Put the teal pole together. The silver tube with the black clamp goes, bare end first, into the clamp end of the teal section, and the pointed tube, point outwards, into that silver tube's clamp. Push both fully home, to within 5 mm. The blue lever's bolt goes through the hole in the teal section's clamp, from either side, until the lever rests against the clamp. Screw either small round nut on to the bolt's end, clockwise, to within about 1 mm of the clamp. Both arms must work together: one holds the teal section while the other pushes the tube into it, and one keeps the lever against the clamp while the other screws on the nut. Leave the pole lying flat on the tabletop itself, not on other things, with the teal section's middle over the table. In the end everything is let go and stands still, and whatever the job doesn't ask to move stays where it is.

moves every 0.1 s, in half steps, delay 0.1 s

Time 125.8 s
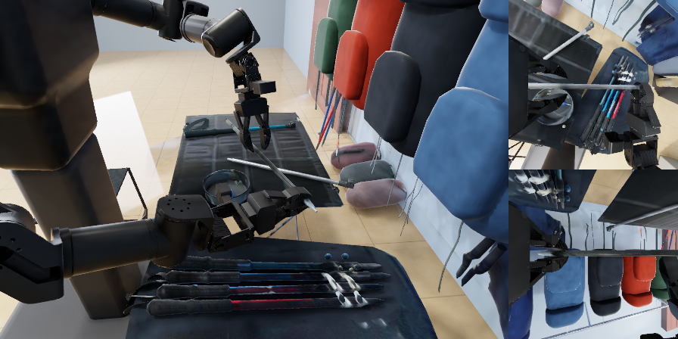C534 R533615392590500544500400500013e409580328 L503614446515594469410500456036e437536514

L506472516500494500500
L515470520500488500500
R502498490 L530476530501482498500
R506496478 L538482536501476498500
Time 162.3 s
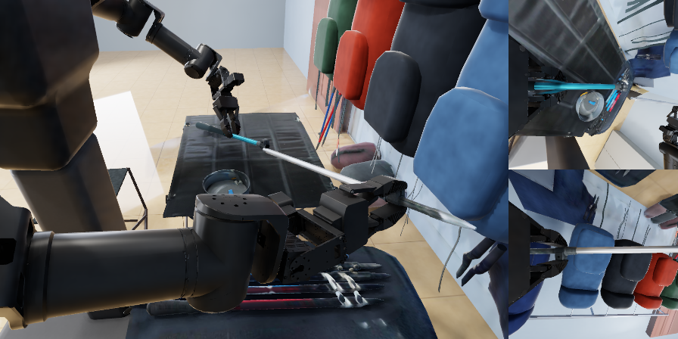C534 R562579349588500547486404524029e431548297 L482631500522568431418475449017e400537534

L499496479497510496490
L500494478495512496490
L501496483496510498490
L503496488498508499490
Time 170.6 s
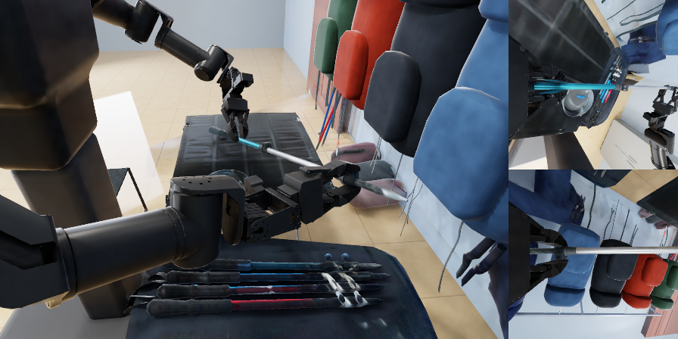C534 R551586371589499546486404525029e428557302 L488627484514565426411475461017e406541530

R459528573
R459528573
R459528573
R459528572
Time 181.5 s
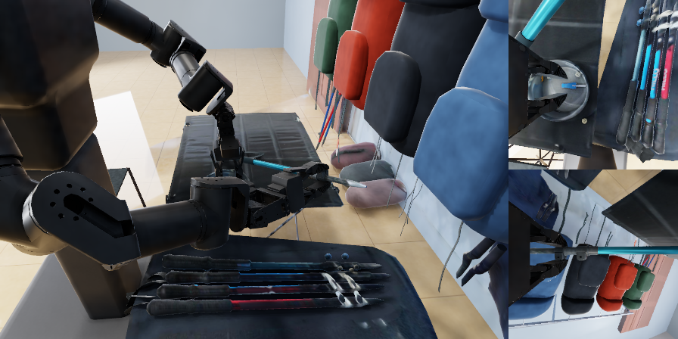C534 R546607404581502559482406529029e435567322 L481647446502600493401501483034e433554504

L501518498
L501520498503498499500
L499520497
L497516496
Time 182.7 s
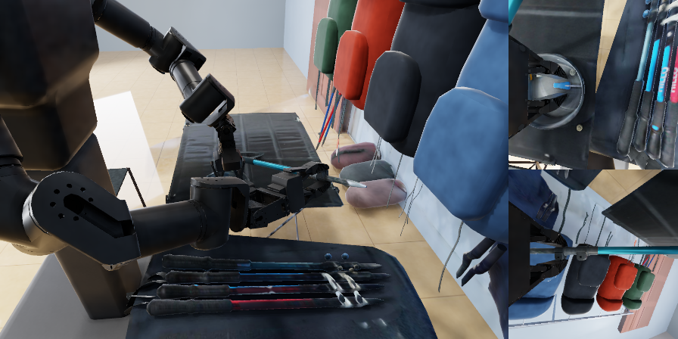C534 R546607404581502559482406529029e435567322 L481655445502600495402501482034e433558500

L500502500500500500466
L498500499500500500476
L498500499500500500483
L500500500500500500483
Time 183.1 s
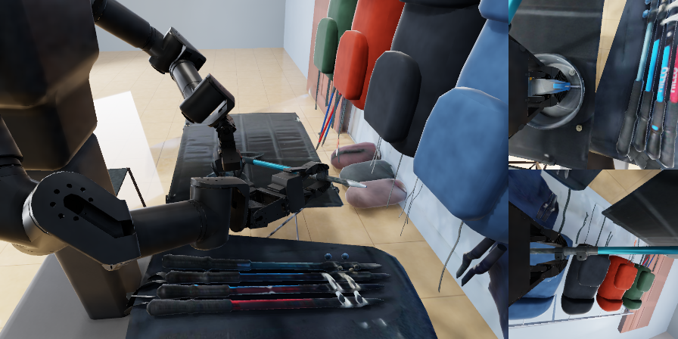C534 R546607404581502559482406529029e435567322 L481655444502600495402501482017e433558500

L500502500500500500483
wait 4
L499486502
L498474504
L502448505
L502432505
L505446503
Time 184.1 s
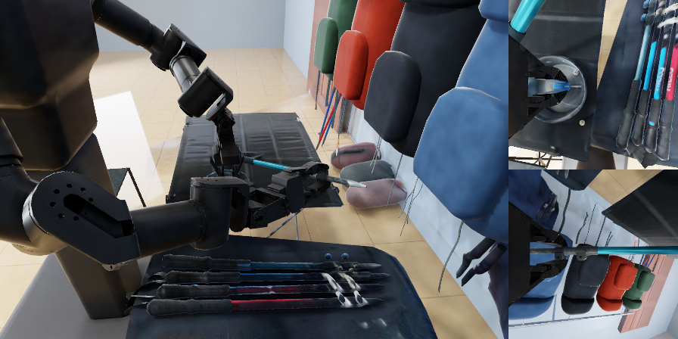C534 R546607404581502559482406529029e435567322 L480649445502600495402501482017e433556502

L511446501497504496490
L514436502496508494490
L520434500497508492490
R497500501 L527440495496512489490
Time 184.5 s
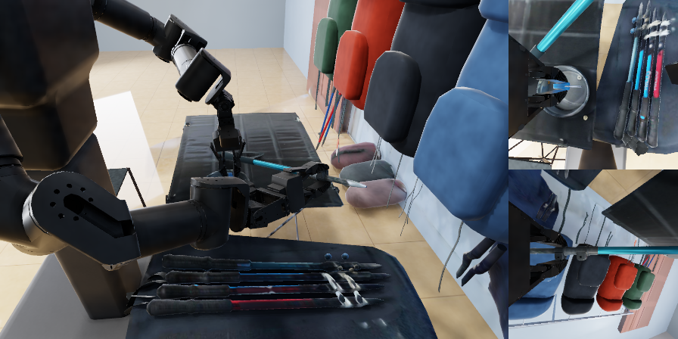C534 R546607404581502559482406529029e435567322 L482637445504600493401503485017e435550507

R495500502 L537440491493516486490
R493502501 L536450495495514487490
R488504501 L539454492495516487490
R486502502 L546452486492520483490
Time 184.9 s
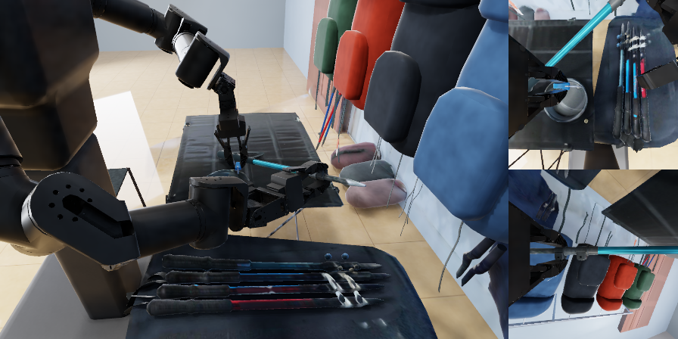C534 R545606404581502558482406529029e434567322 L489626443512599488401512496017e436544511

R488504503 L544456492494518484490
R486504502 L542456491494518484490
R483504503 L546452486492520483490
R485504504 L542458491493516486490
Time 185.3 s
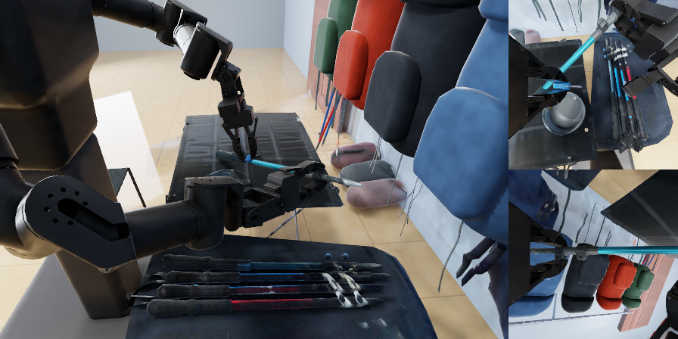C534 R543606404581502558482406529029e433567321 L496619440520596482403522507017e436540513

R488504503 L546460491494518484490
R490502502 L554456488492522479490
R493504501 L543468494494516484490
R495504502 L545476493494518484490
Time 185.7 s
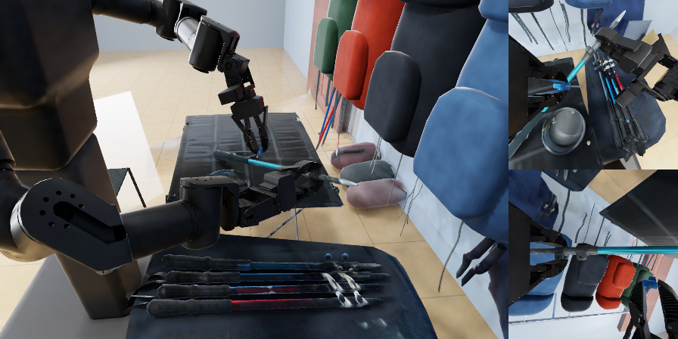C534 R541606405581502558482406529029e432568320 L507610437529591472409536521017e435536516

R496504500 L558474485490524480490
R496504500 L568480488491526478490
R497502501 L570488489491526476490
R497502501 L569490486490526475490e510514483
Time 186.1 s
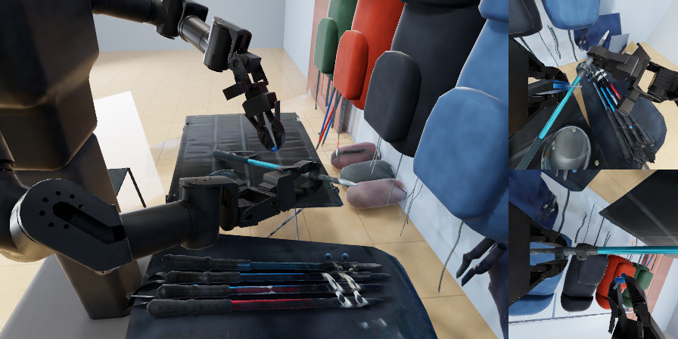C534 R541606405581502558482406529029e432568320 L516606433535585461419548533017e435535516

R497504501 L566494487491526478490e516516476
R497504501 L565496484490526480490
R497504501 L564494486491524478490
R497504501 L543494498495512487490
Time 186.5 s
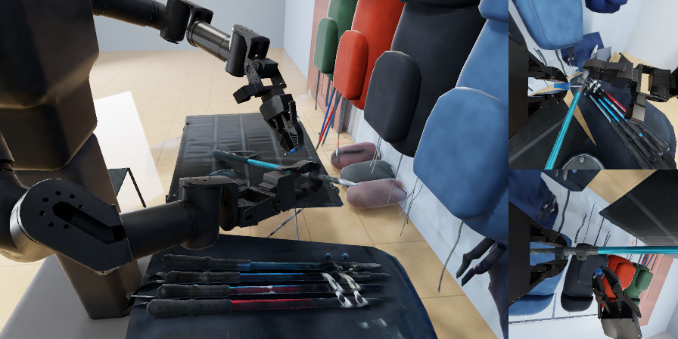C534 R541606405581502558482406529029e432568320 L529604428539575447437564544017e439537511

R497504501 L534500498496510489490
R498502499 L536500490495514487490
L536504495496512489490
L524502500498508495490
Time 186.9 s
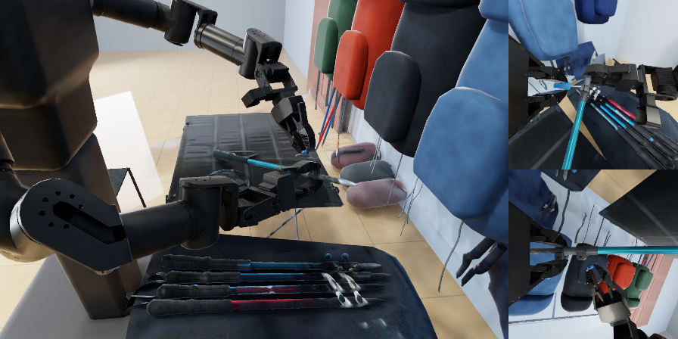C534 R541606405581502558482406529029e432568320 L537604426540568439449572547017e444538505

L519504502498506495490
L518506500498504495490
L516508499500504496490
L514506498498504495490
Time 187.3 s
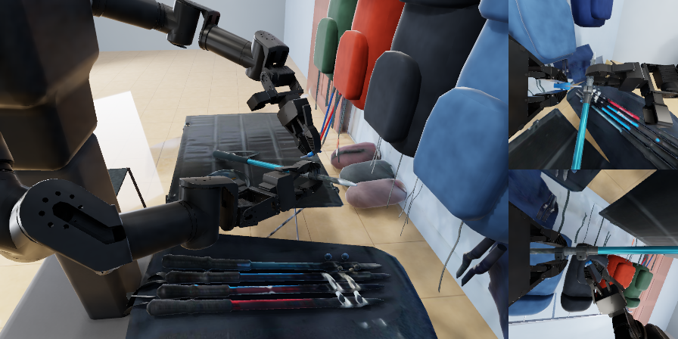C534 R541606405581502558482406529029e432568320 L541605425540565435455575548017e448538499

L511502501
L505508503
L504510500
L503512499500502500490
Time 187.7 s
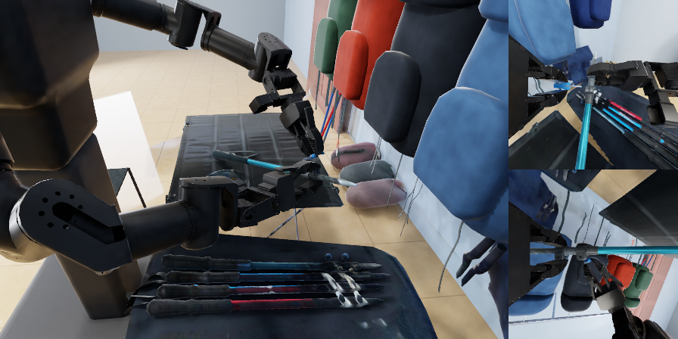C534 R541606405581502559482406529029e432568320 L543607425540564434458577548017e449538496

L502506501
hold
hold
hold
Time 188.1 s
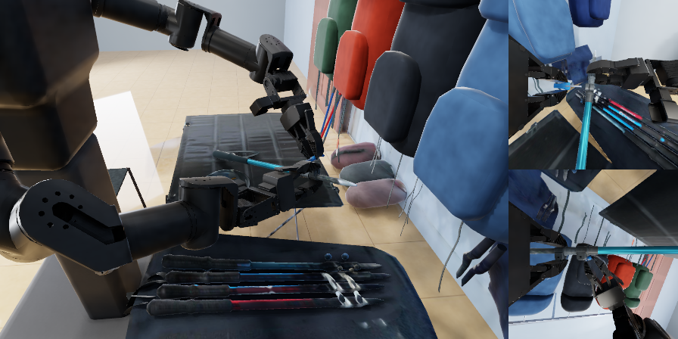C534 R541606405581502559482406529029e432568320 L543608425539564434458577549017e450539494

hold
L502502496
L502508492
L501510489
L500512491502502501490
L502512492
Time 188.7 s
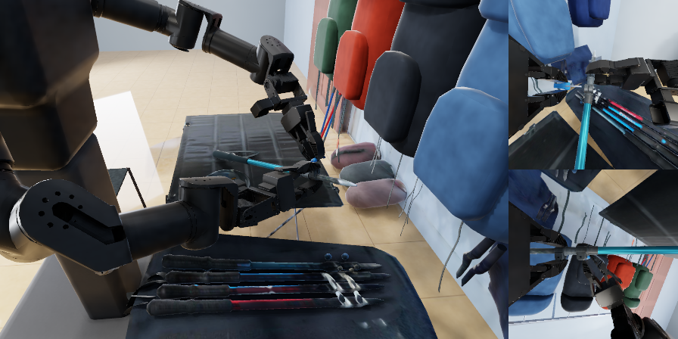C534 R541606405581502559482406529029e432568320 L543609423539564434458577549017e451539492

L502506496
hold
hold
hold
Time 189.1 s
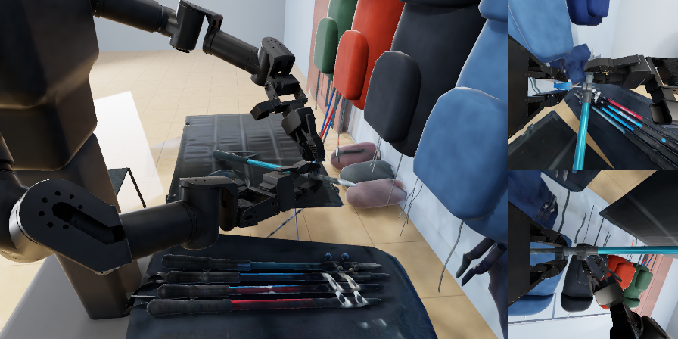C534 R541606405581502559482406529029e432568320 L544610422539564434458576550017e451539490

hold
L501502503
L499502502
L498500499
L496500498
L495502497
L495502497
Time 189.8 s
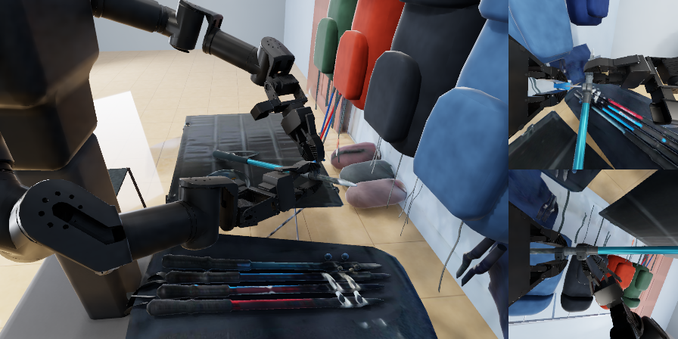C534 R541606405581502559482406529029e432568320 L543610422539564434459576550017e451539491

L495502497
L496500498
L496500498
L496500498
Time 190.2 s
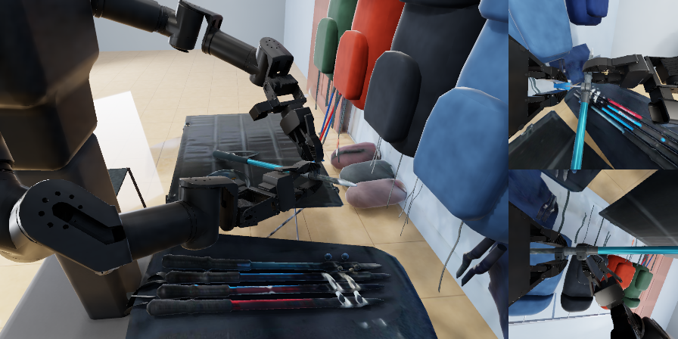C534 R541606405581502559482406529029e432568320 L543610422539564434459576550017e451539492

L495502497
hold
hold
hold
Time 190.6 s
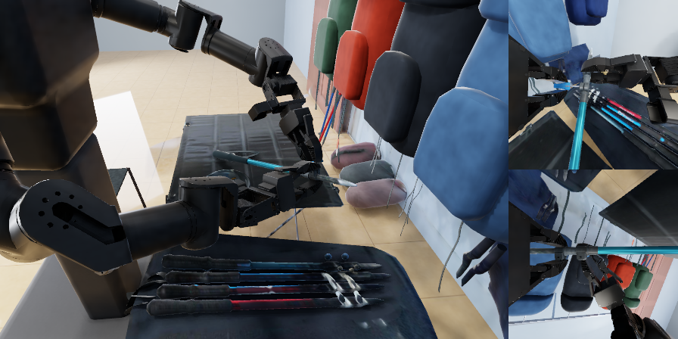C534 R541606405581502559482406529029e432568320 L542610421539564434459576550017e450539493

hold
L496500498
L494498495
L486498491
L485498489
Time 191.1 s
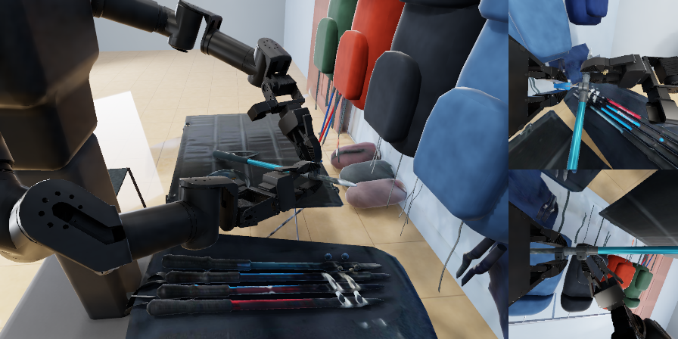C534 R541606405581502559482406529029e432568320 L541610421539564434458576550017e450540494

L487500490
L489498490
L490498493
L488498492
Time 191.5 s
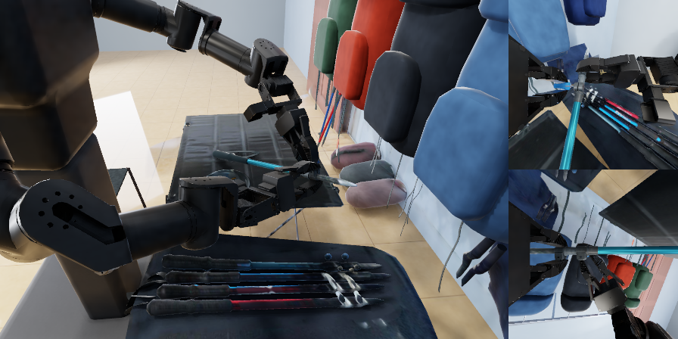C534 R541606405581502559482406529029e432568320 L539610419539564434458576550017e448540496

L492498494
L492500494
L492500494
L494500495
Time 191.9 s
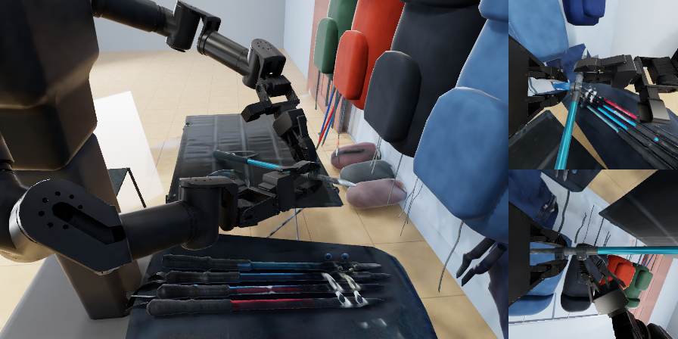C534 R541606405581502559482406529029e432568320 L537610418539564434458576550017e447540498

hold
hold
hold
R500500500500500500517
R500500500500500500517
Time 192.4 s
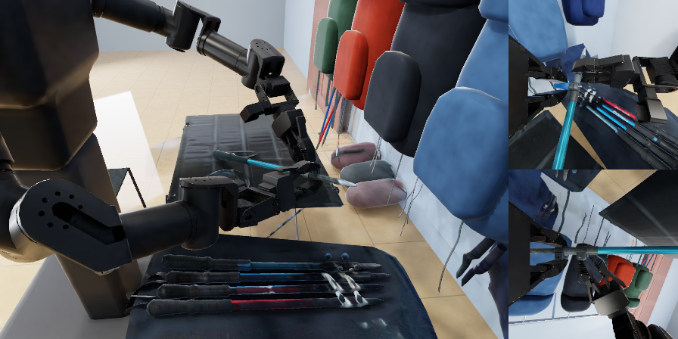C534 R541606405581502559482406529029e432568320 L537610418539564434458576550018e447541498

R500500500500500500515
R500500500500500500507
hold
hold
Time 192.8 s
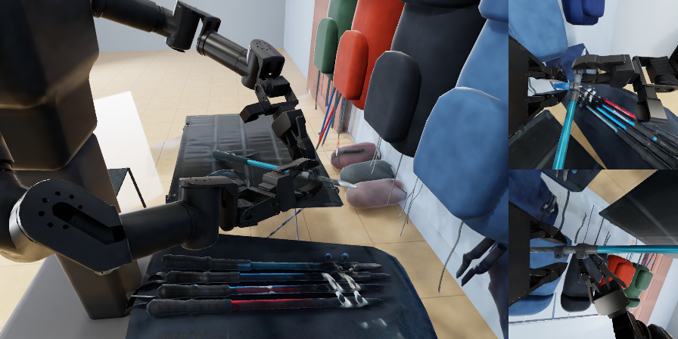C534 R541606405581502559482406529044e432568320 L536610418539564434458576550018e447541498

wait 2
R488500492
R478500485
R463504480496498503500
R451506481493498506500
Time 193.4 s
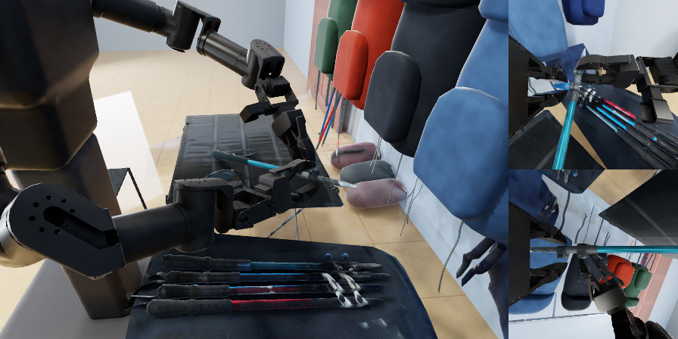C534 R537606403581503559482406529045e430567317 L536610418539564434458576550018e447541498

R439512489489496510500
R431516501484492515500
R434516513477490516500
R438518524474488518500
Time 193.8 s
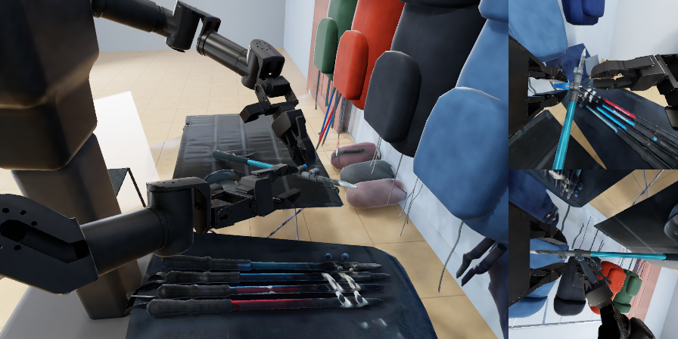C534 R526610401578516560489409539045e425564308 L536610418539564434458576550018e447541498

R436518532475486521500
R440516529474488518500
R440516529474488518500
R440518529473486520500
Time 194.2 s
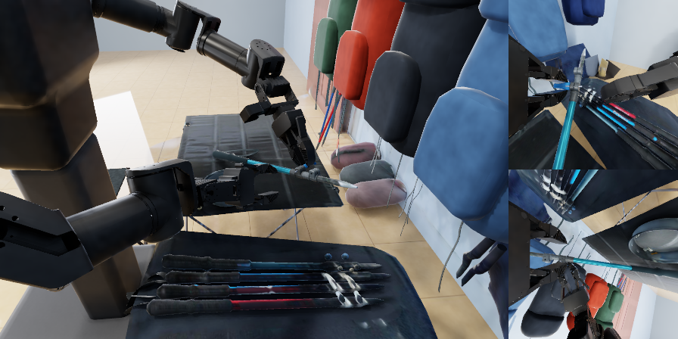C534 R512615406568540561498418557045e426559303 L536610418539564434458576550018e447541498

R444516529473488520500
R444516529474488518500
R441516532474486518500
R442516530473488520500
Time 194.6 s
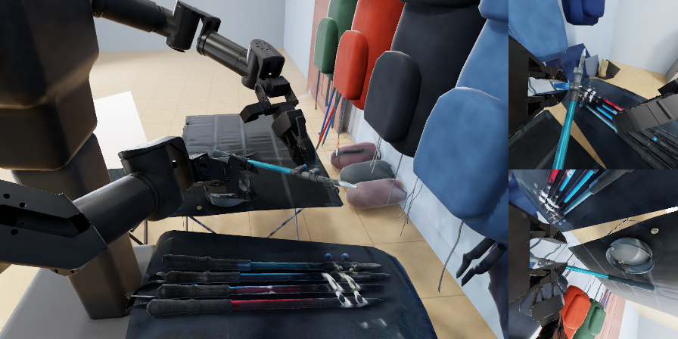C534 R500620411555563555504432573045e429558304 L536610418539564434458576550018e447541498

R443514533474488518500e521512530
R441516532475488519500e521514534
R443516531475488521500
R444516529473488520500
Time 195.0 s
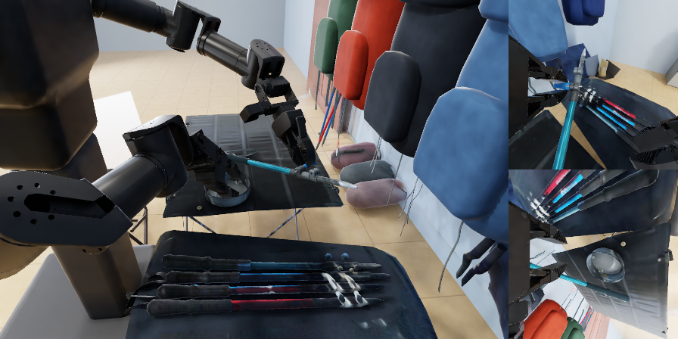C534 R487625416540581544507450586045e434559310 L536610418539564434458576550018e447541498

R447520528474488518500
R445524527473488520500
R446530525473488520496
R448536526474488518500
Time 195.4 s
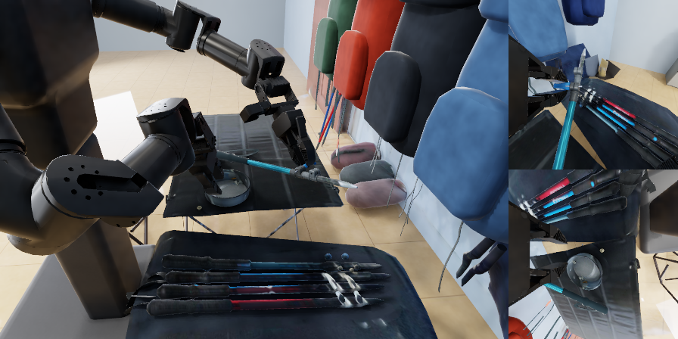C534 R475630422523593529505469595044e441561320 L536610418539564434458576550018e447541498

R469526514484494510500
R471530515484494510490
R466540511481494513491
R465536519483492512493
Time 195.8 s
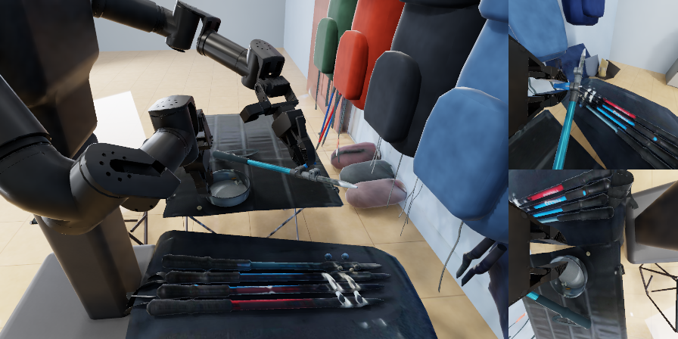C534 R466636425512598516502484599038e444564331 L536610418539564434458576550018e447541498

R484522506490496506500
R488518506491498505492
R487520505490498506493
R482520509492496507495
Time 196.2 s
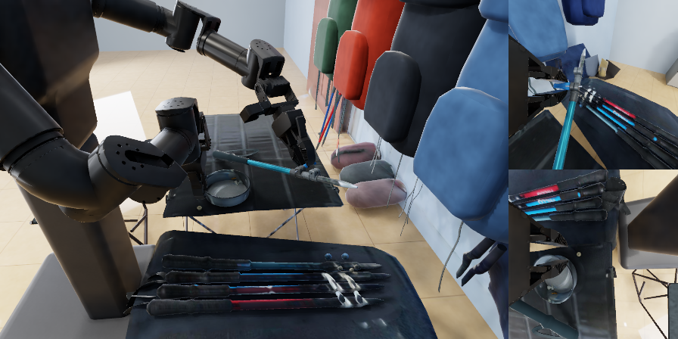C534 R462641427507599509500491600032e445565338 L536610418539564434458576550018e447541498

R489516504491498505500
R489514504494498504500
R494510504
R495510502495500502500
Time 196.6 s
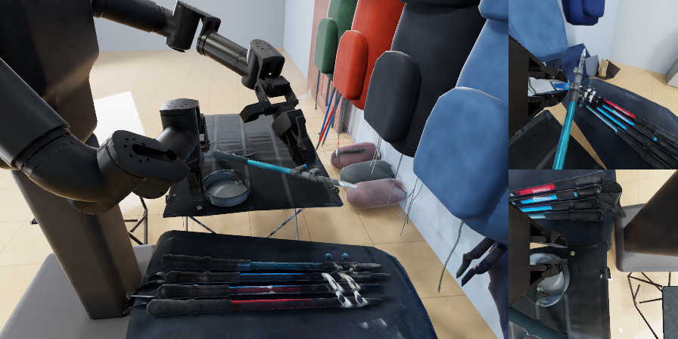C534 R459644428503600504498496600027e445565343 L536610418539564434458576550018e447541498

R492510503494498504500
R488510506496498505500
R495508502
R497504501
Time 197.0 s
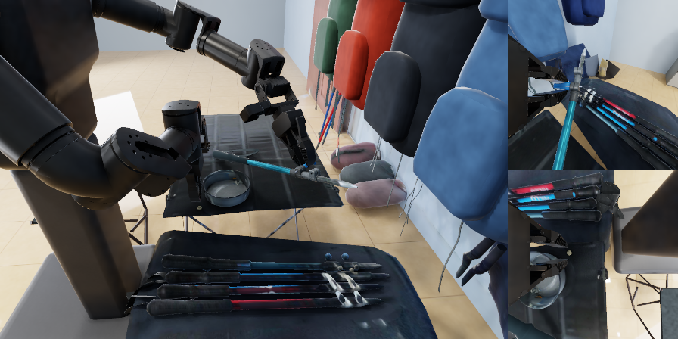C534 R457646429501600501497499600027e445566345 L536610418539564434458576550018e447541498

hold
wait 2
R501512498
R503520499497500501500
R503526499
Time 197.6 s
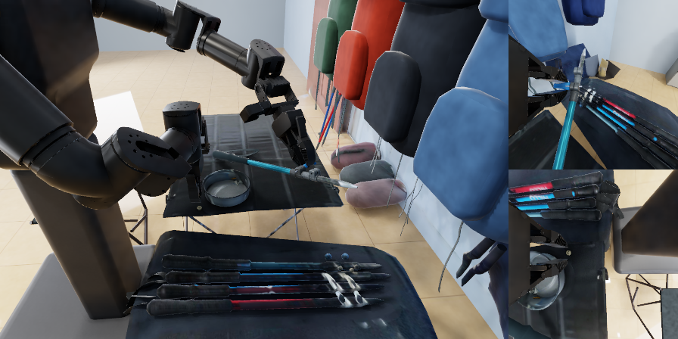C534 R457648429500600500497500600027e445566346 L536610418539564434458576550018e447541498

R504524500
R504522497
R503518499
R500516500
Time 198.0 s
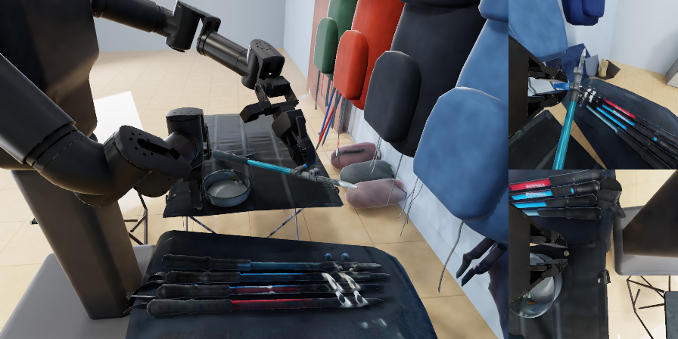C534 R458652429500600500497500600027e445566348 L536610418539564434458576550018e447541498

R500514500
R500514500
R500508500
R500508500
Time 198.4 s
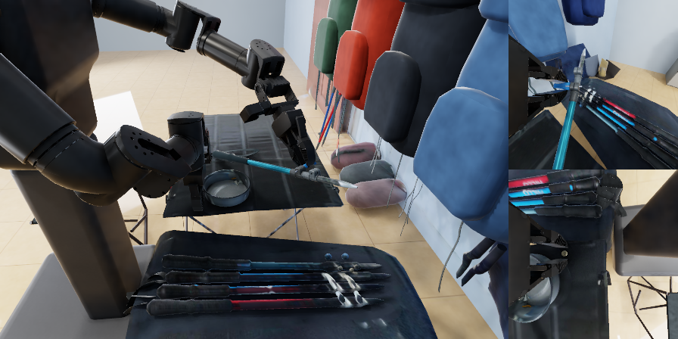C534 R458655429500600500497500600027e444567349 L536610418539564434458576550018e447541498

R499508502
R500506500
hold
R500500500500500500472
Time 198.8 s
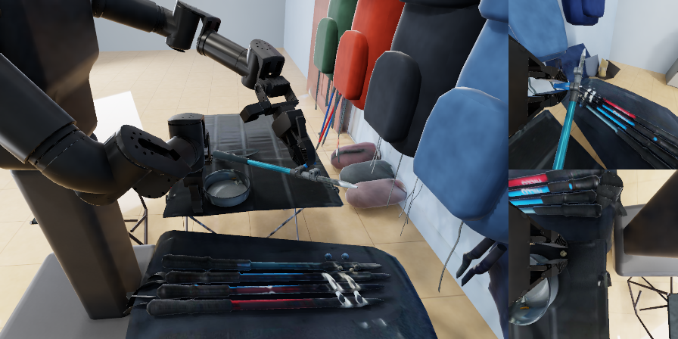C534 R458656429500600500497500600027e444567349 L536610418539564434458576550018e447541498

R499500502500500500472
R499500502500500500481
R499500502500500500487
R500500500500500500487
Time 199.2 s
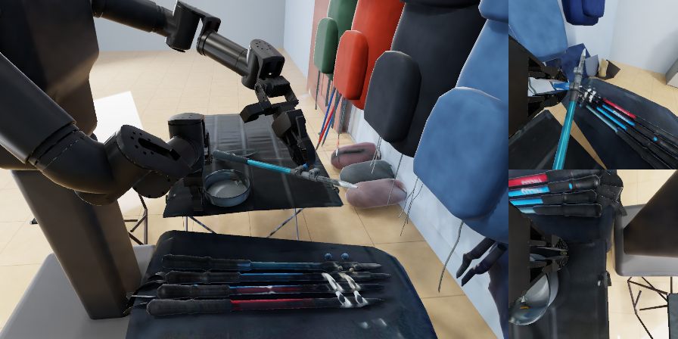C534 R458656429500600500497500600013e444567349 L536610418539564434458576550018e447541498

R500500500500500500487
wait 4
R500488500
R500474500
R504454500501498498490
R511440501500496496490
R521436499502492487490
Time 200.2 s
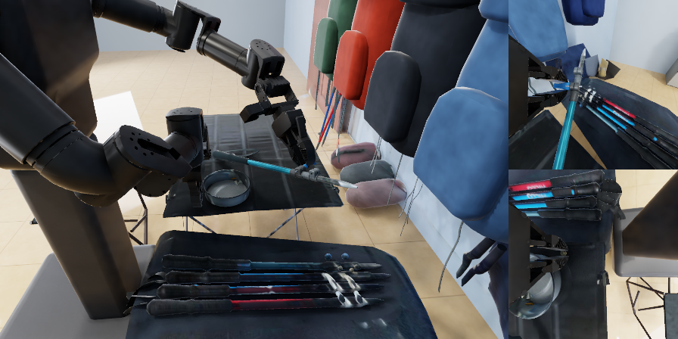C534 R458650428500600498495502600013e445566347 L536610418539564434458576550018e447541498

R528436498501488483490
R535448492500484476490
R539456492500480471490
R538466485498480471490
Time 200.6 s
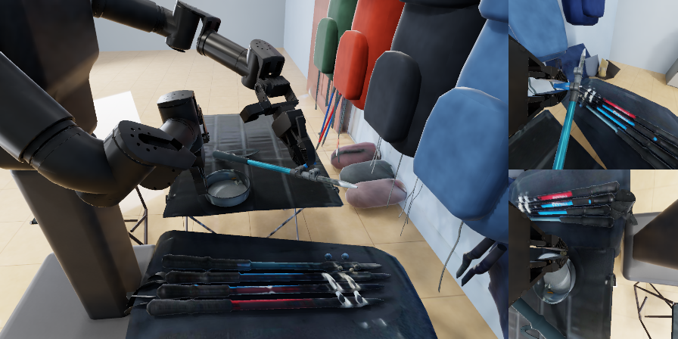C534 R464639427515599499486503599013e448562344 L536610418539564434458576550018e447541498

R542468487498480471490
R540468486498478471490e524470478
R542468487498478471490e524468478
R543468485499478469490
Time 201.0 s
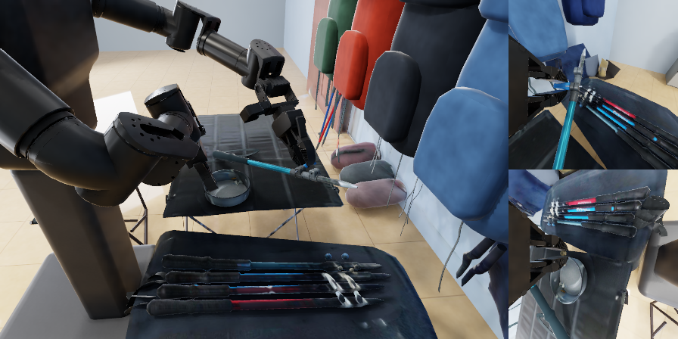C534 R473633424536593502473509596013e452558339 L536610418539564434458576550018e447541498

R540468486498478471490
R537468487497478470490
R541466488498478471490
R538472485498478471490
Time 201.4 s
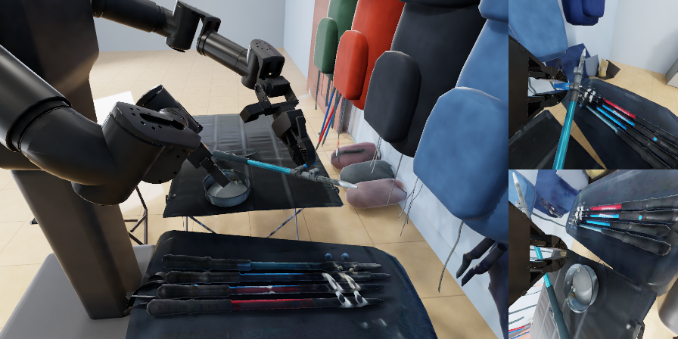C534 R482626421556583508461517590013e454553334 L536610418539564434458576550018e447541498

R539472483499478469490
R535478483498478471490
R535480481498480471490
R535484481498480471490
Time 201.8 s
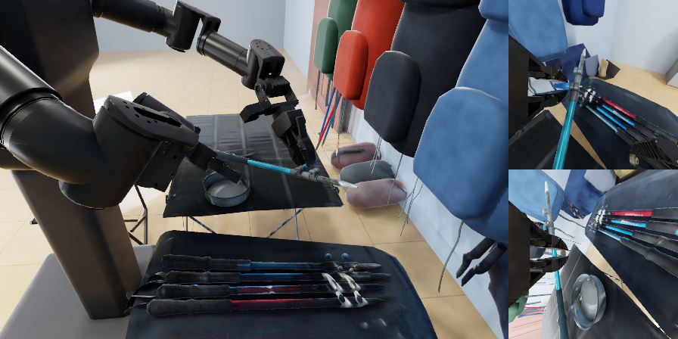C534 R489621419569570516453527584013e455549329 L536610418539564434458576550018e447541498

R534486480500478471490
R534486480500478471490
R534488479498480471490
R534488479500480471490
